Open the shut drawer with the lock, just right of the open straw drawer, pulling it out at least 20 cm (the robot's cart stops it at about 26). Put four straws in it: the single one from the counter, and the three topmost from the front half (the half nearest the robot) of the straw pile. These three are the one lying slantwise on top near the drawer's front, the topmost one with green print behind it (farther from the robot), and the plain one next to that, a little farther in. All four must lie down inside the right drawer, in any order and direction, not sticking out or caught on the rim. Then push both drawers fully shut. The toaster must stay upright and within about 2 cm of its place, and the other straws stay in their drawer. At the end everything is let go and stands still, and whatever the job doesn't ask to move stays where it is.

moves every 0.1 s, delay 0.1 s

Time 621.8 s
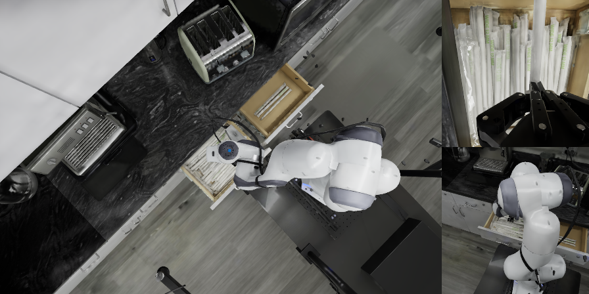C585 R508819268500600500571500430004e587670251

R498502500
R498502500
R498502500
R498502500
R498502500
R507501510
R516501519
R526500529499500499497
R533497536
R536494538499500499497
R538491538
R539490536499500499497
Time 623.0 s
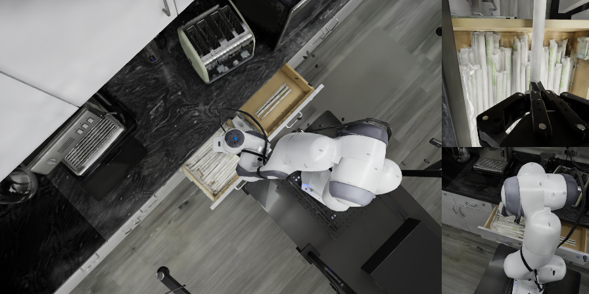C585 R516821278502600498571497430004e589670253

R540489535
R530490525
R530490525
R531490526499500499497
R536490530
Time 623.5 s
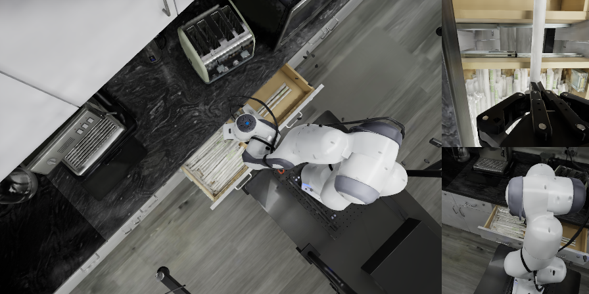C585 R527820290504600496571495429004e594668254

R529491525
R530491526499500499497
R531491526
R535491530
R528492524499499499497
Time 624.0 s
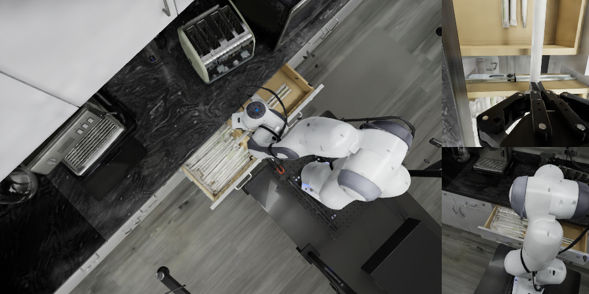C585 R538819300505600495570493429004e598668256

R530492525
R531492527499499499497
R534491532
R528492526
R529494527500499498497
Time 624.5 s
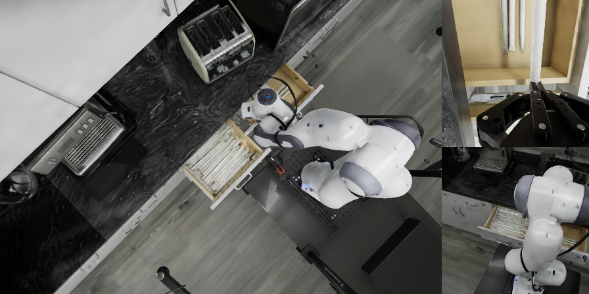C585 R548818311506600493570491429004e600667257

R530496528
R534497534499499497497
R527497529
R528504530499499497497
R529511531499498496497
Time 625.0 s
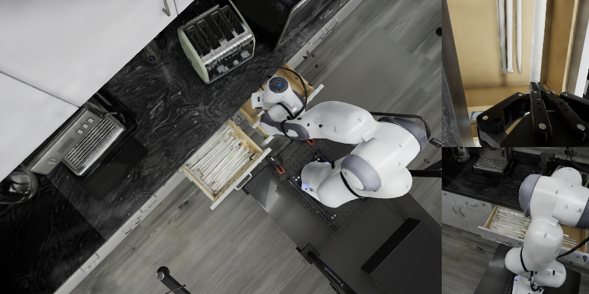C585 R558817319506599491569489428004e602667260

R533518534499498496497
R526516528499498496497
R524524526500499497497
R522531525501498497497
R519533523502498498497
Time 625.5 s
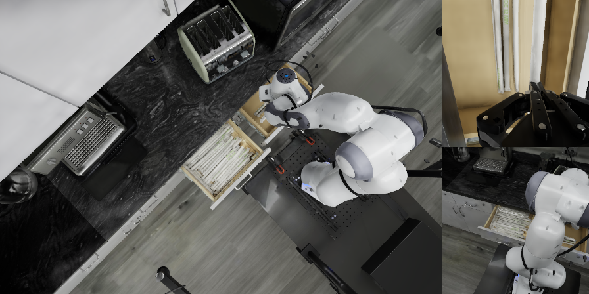C585 R568822326508599488569486429004e601669266

R517539520502498498497
R513539516
R510538513
R507533512
R503523511
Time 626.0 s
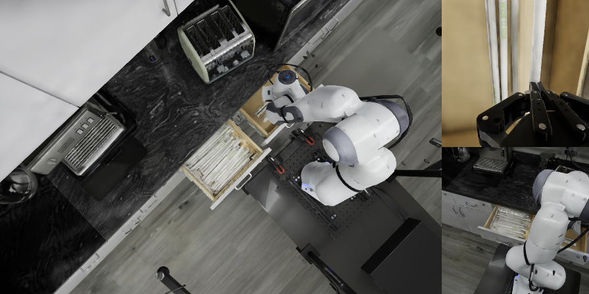C585 R574834329510599488569484429004e595674275

R501519510
R499516509
R498515507
R498515506
R498514506
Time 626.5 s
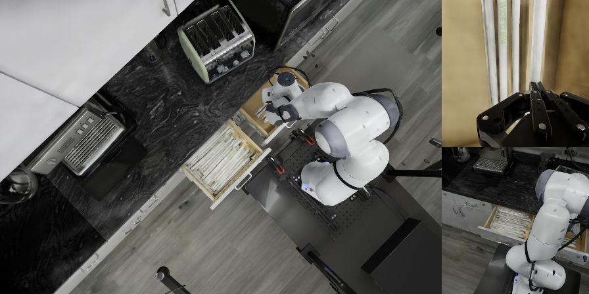C585 R575840330511599489569484430004e592678280

R498514506
R498514507
R498512507
R497509507
R497506507
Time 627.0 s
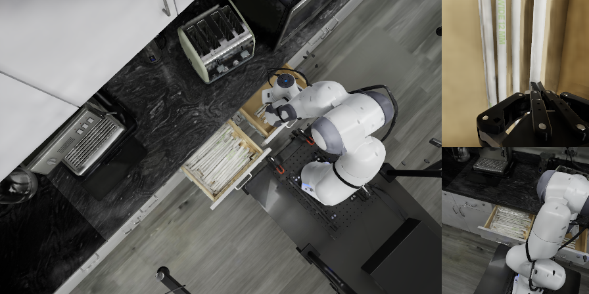C585 R576844330511599489569484430004e590680283

R496504507
R497503507
R497503506
R498503505
R499502503
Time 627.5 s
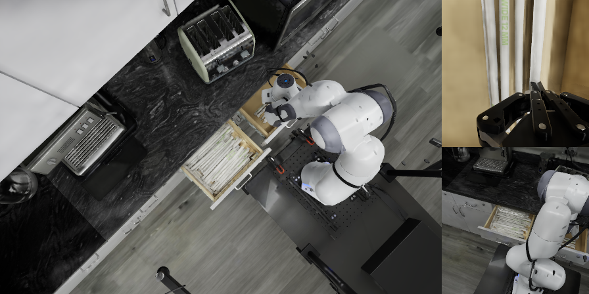C585 R575845331511599490569485430004e590681284

R499501502
hold
hold
hold
hold
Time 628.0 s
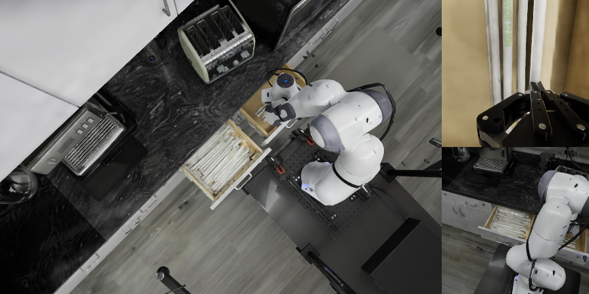C585 R575845331510599490570486430004e590681284

hold
R500500499500500500516
R500500499500500500516
R500500499500500500515
R500500499500500500506
hold
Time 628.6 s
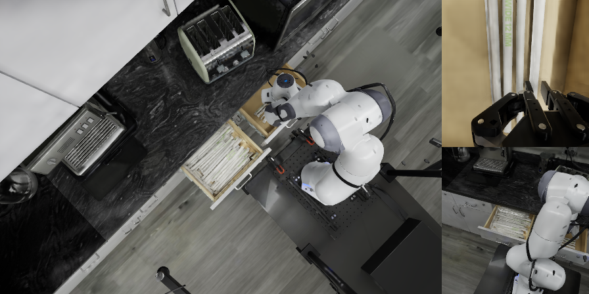C585 R575845331510599490570486430020e590681284

hold
hold
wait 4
R500487500500502500500
R500474500500503500500
R501461500499511501500
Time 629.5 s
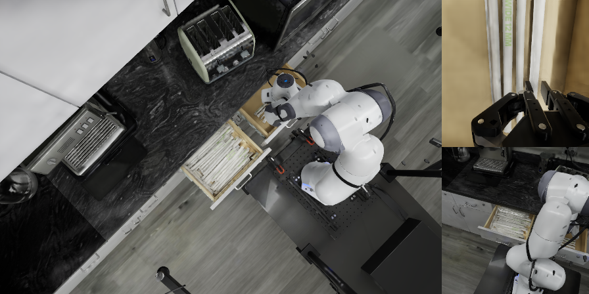C585 R575845332510599490570486430020e590681283

R503449498498519501500
R506442496498526500500
R508440494498529500500
R511443490498530500500
R512448487497530500500
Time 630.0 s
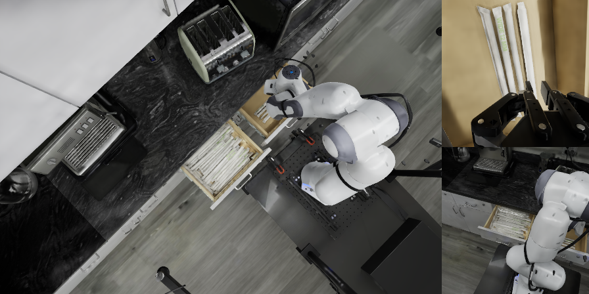C585 R574831334506599488552487416020e597674275

R517454484497530500500
R521459483497531501500
R526466481497531501500
R530470478497531501500
R535476475497531500500
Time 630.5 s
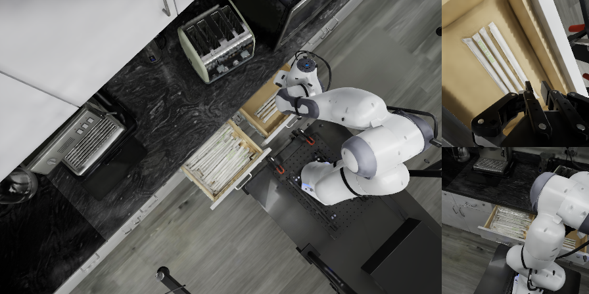C585 R580818331500599485520485403020e607668264

R539480473497531501500
R541484471497530501500
R542487471497530501500
R538491472497531501500
R533495475498531501500
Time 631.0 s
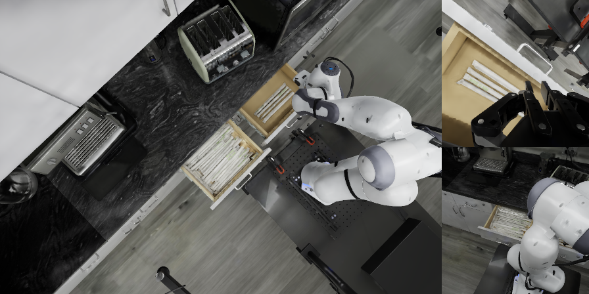C585 R594814325493598484485483403020e615665255

R526502479498530501500
R521509484499530501500
R513517490499529501500
R508521494499527501500
R505522497498523500500
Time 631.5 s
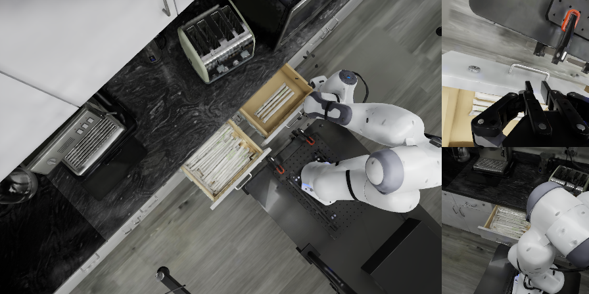C585 R603817319485598486453481414020e619665251

R504522500498518499500
R502520501498514498500
R500517502498511498500
R499514503498509498500
R498513504499508499500
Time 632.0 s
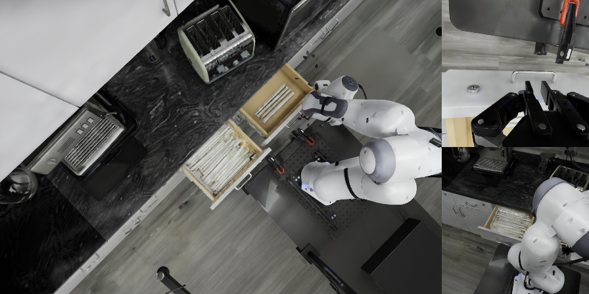C585 R604823319482598488438479425020e616666258

R498512505499508499500
R498512506499507499500
R498509505499504499500
R499506505
R498504505
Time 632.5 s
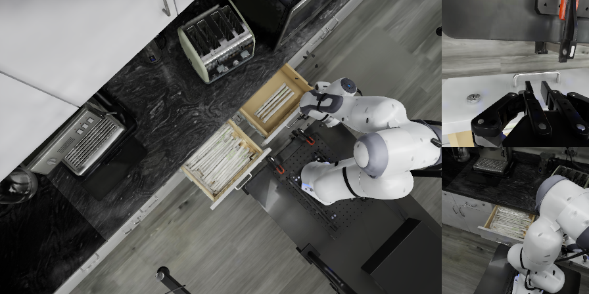C585 R604827319481598489431479431020e614667262

R498502505
R498501504
R498501504
R498501503
R499501502
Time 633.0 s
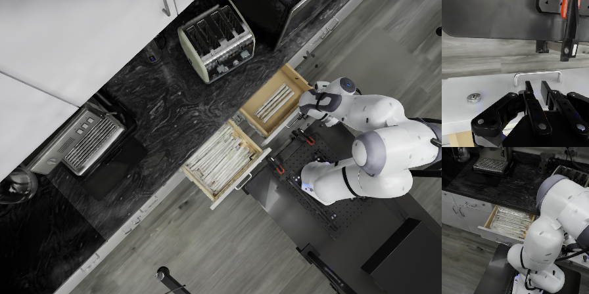C585 R603827320481598489431479431020e613667263

hold
hold
hold
hold
hold
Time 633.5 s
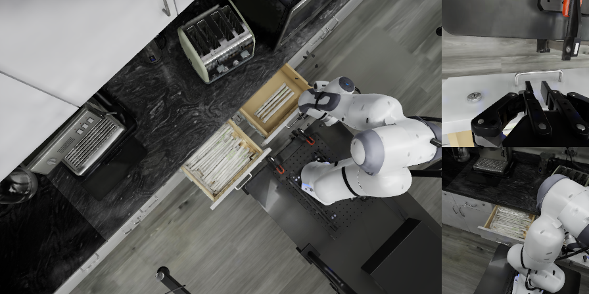C585 R603828320482598489431479431020e612667264

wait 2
R496499503
R493499506
R491500508501501501500
R489500509
R489501509
R488502510
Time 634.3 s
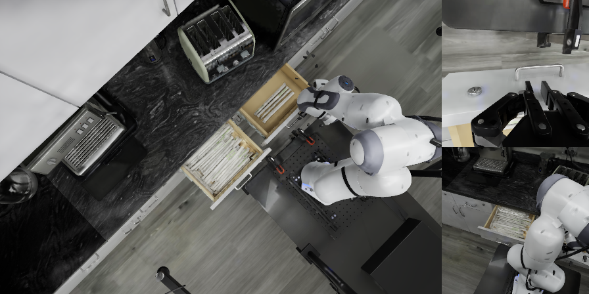C585 R601827322481598490430479431020e611668265

R482502516502500502500
R476501522504501504500
R467501532506501507500
R461501538508501508500
R462501537508500507500
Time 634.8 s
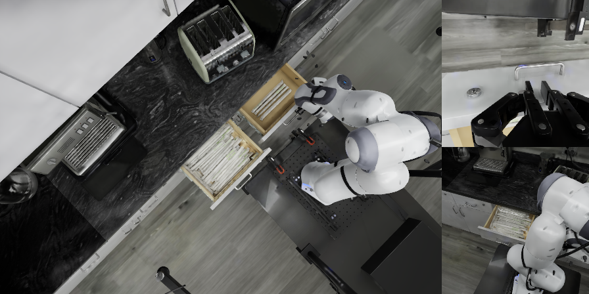C585 R597828327477597494429479433020e609669268

R460501539508500507500
R459501540509500508500
R461501538508500508500
R460501539509501508500
R460501541509501508500
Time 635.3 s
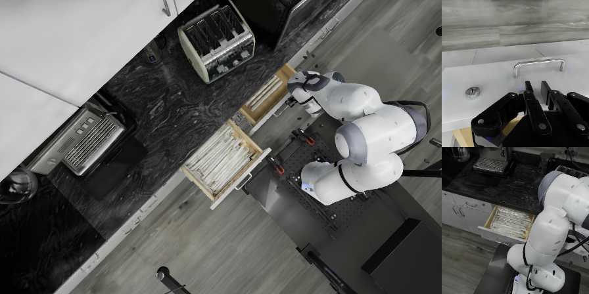C585 R584828338468595504430479432020e603672273

R462501539509501508500
R461501541509501509500
R463501540509501509500
R465501538508501508500
R469501535507500507500
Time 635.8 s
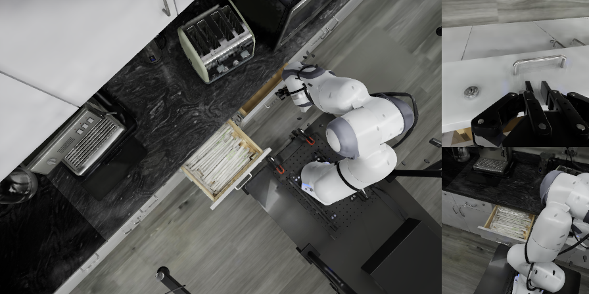C585 R572829350460590514430479432020e599675279

R473501531505500506500
R478501525504500505500
R482501521503500505500
R484500519502500504500
R486499517502499503500
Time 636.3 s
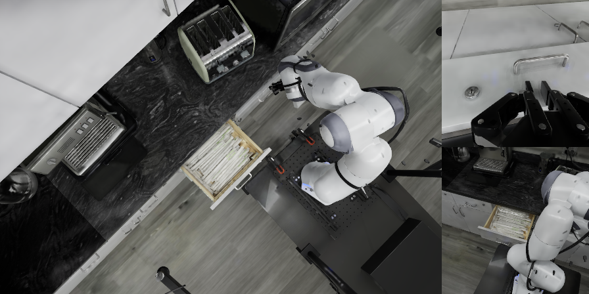C585 R565829357456588519430480432020e596678283

R488498514501499503500
R488498513501499503500
R489498512
R489498512
R489497512
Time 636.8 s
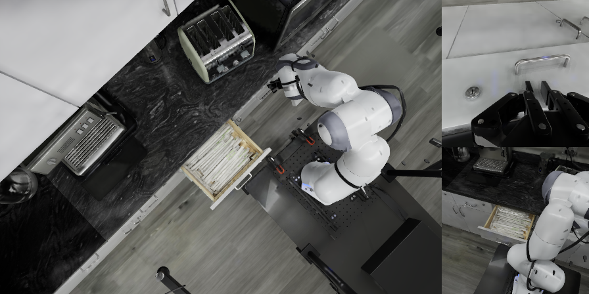C585 R563830360456588520430480431020e595679284

R488497512
R488497512
R489497510
R490497509
R492497508
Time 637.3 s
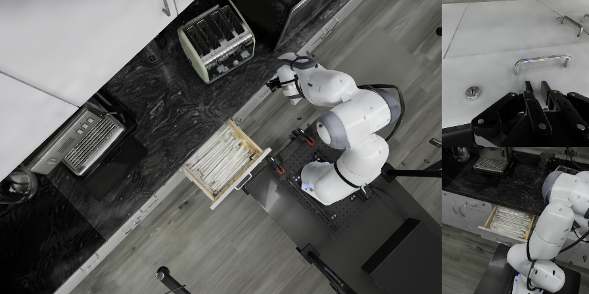C585 R562830361455587520430480431020e594680285

R492497507
R493497507
R493497506
R494497505
R495497504
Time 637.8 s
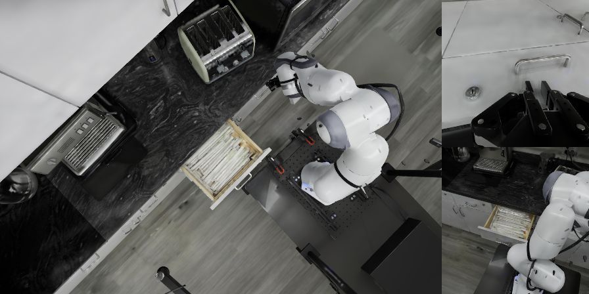C585 R561830362455587520430480431020e594680286

R495497504
R495497504
R495497504
R495497504
R495497504
R495497504
R495497504
R495497504
R495497504
R498490493499500500500
R501483482498500499500
R502476468496499498500
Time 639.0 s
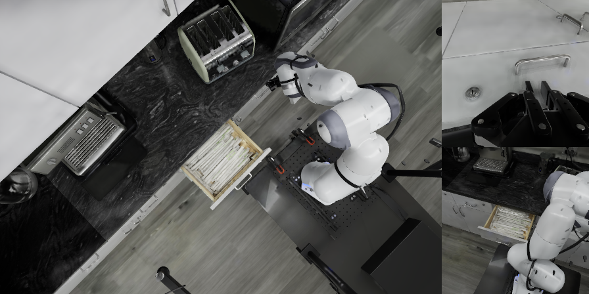C585 R561830362455587519430479431020e595680285

R503470455496498497500
R505467444495498496500
R508473449496499496500
R506477446496499495500
R504480444496499494500
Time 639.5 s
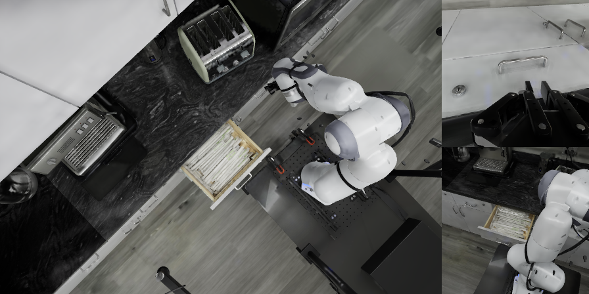C585 R559822353456589514431476431020e598675277

R501482439496499493500
R503485447497499494500
R498487448497499494500
R495489448497499494500
R491491446497499493500
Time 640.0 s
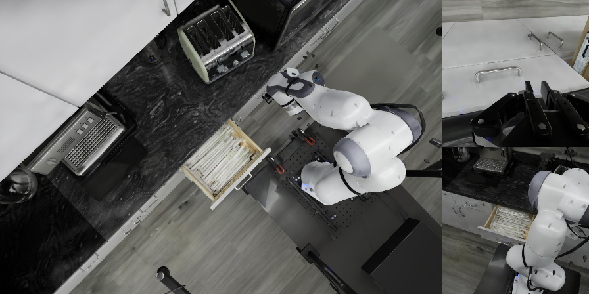C585 R554817339459591508432475431020e600670267

R495493454498499494500
R493494454498499494500
R492495454498499494500
R489495452497499494500
R493496459498500495500
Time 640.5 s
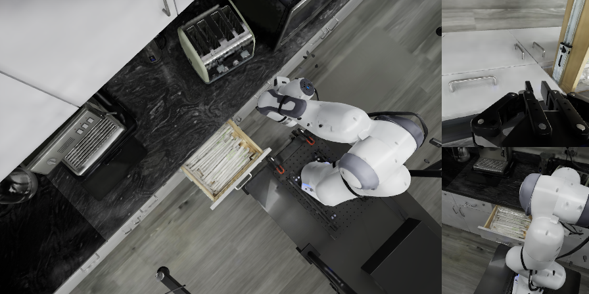C585 R545815326464593502432475431020e601668260

R493496459499500495500
R493496458498500495500
R490497454498499494500
R494497461499499495500
R495497458498499495500
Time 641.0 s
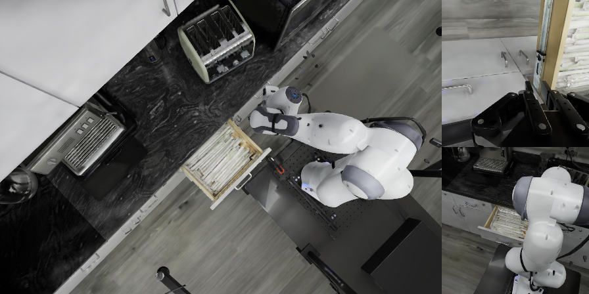C585 R536814313468595497431474432020e601667255

R496497457498499495500
R494497452497499495500
R498497459498499496500
R499497456497499496500
R501497454496499495500
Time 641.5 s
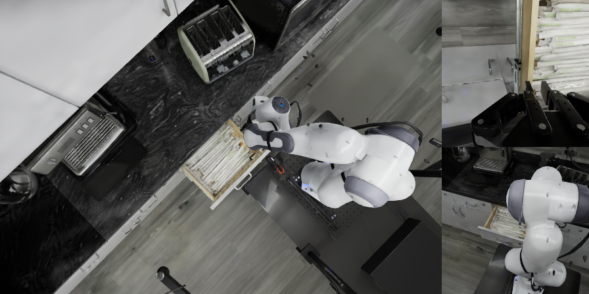C585 R528813300472596493431475432020e600666251

R500497448496498495500
R504498457497499495500
R506498455498499496500
R508498453499499497500
R508498448
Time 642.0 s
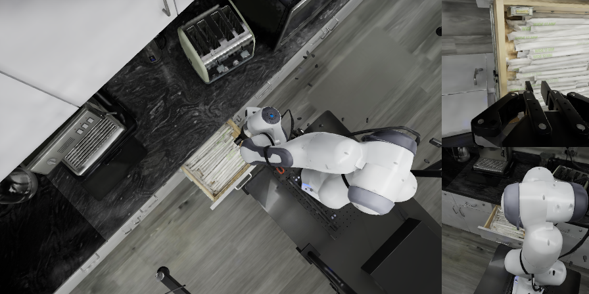C585 R522813287475596489431475432020e601666248

R510498457
R512497456
R513498457
R513498452501502499500
R514499462
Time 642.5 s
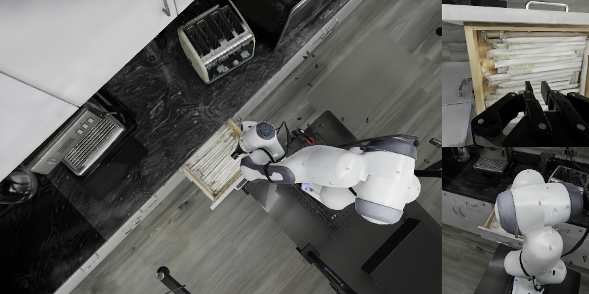C585 R519812270477596487432474431020e602666243

R516499462
R517499462
R518499457
R518499466
R518499466502501500500
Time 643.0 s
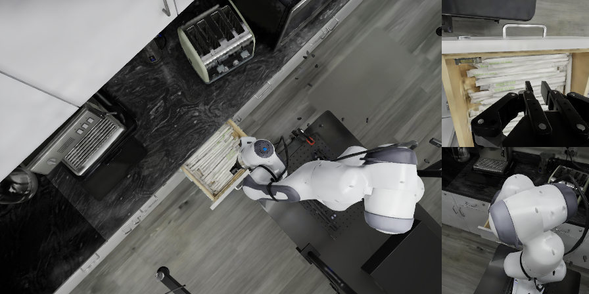C585 R518811253478597486432474431020e605665238

R518500466
R517500461
R517501470
R517503469503502500500
R516505469503502500500
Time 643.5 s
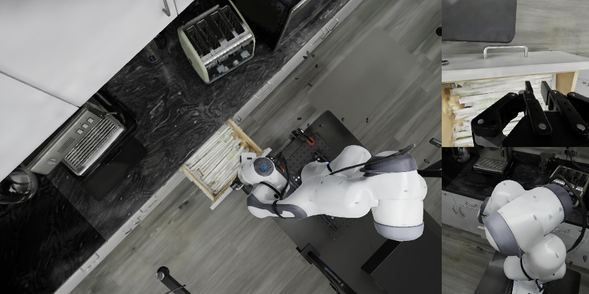C585 R518811238479597485432474431020e607665234

R515507464502502500500
R515507473
R511520480
R506533487
R504541490
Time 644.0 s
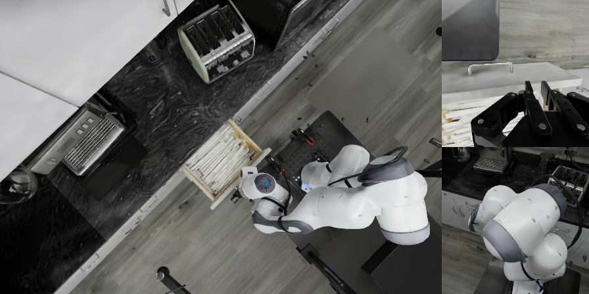C585 R518812224478596485432474431020e606666232

R501547495
R498549500
R496540507
R496531512
R495520517
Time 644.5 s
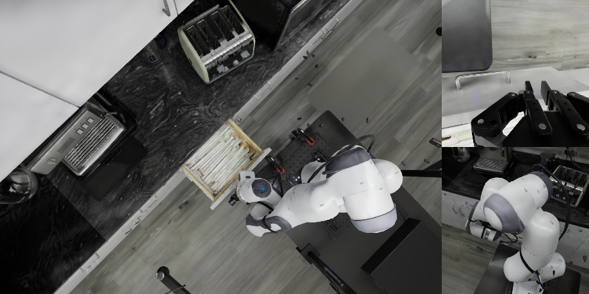C585 R516824221478596485431474433020e588670238

R496512521503499500500
R496507523504498500500
R497506524505498501500
R488505532507499503500
R480505540509501504500
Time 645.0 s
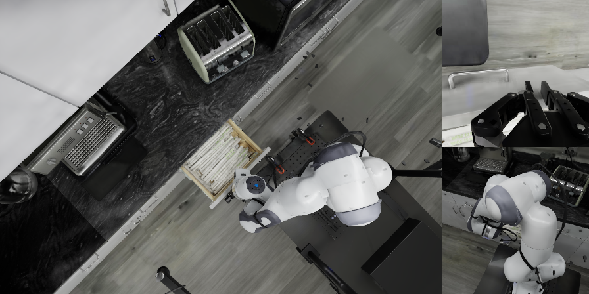C585 R512827223478596485430474433020e581673241

R472505547511501506500
R467505552512503507500
R467505552512503508500
R467505552512503508500
R468505551512503508500
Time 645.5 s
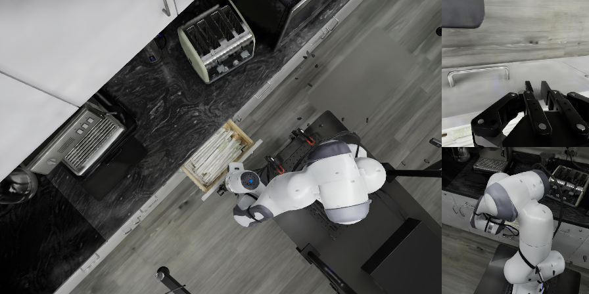C585 R501827234472596493431474432020e576675242

R470505549512503507500
R470505549513502507500
R469505549513501507500
R470505548513500506500
R469505549513500506500
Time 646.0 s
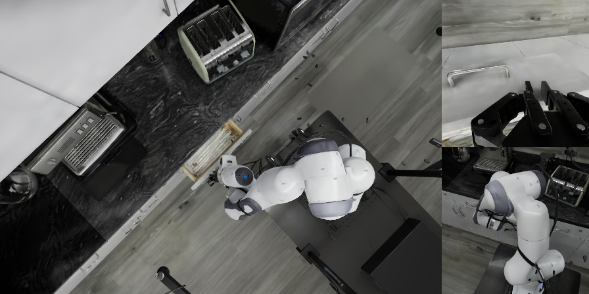C585 R489827247463593503430474434020e569680244

R468505550514501506500
R469505548514501506500
R472505545513500506500
R477505541512500505500
R482505536511499504500
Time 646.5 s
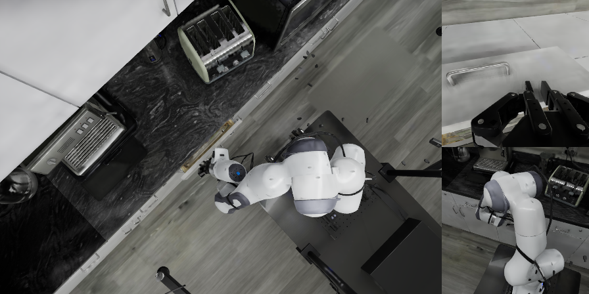C585 R476828259456589513429475434020e562685245

R489504528509499502500
R492503525508498501500e492508496
R494502522507497500500
R495501521506498500500
R497501519504499499500
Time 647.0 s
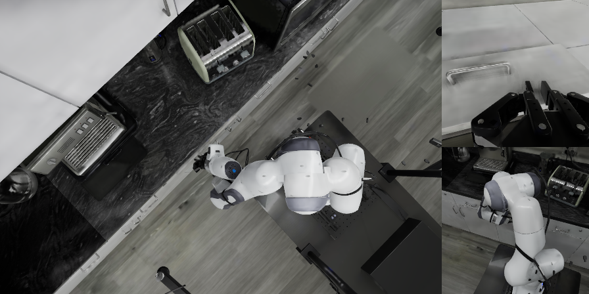C585 R471829266454587517430476433020e558689246

R498501518504499499500
R499501517504499499500
R500501516504499499500
R500501515503499499500
R501501515503499499500
